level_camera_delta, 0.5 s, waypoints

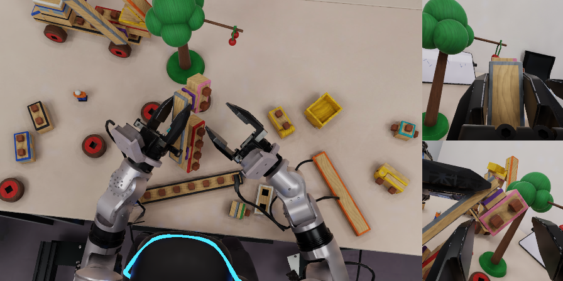R 17 722 240, -74 -23 63, 65 -45 61, 52. L -60 704 261, 54 -27 80, 74 -29 -60, 31. Camera 917, 0 96 27, 100 0 0

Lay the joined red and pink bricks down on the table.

R504493491542496476501 L500500500500500500469
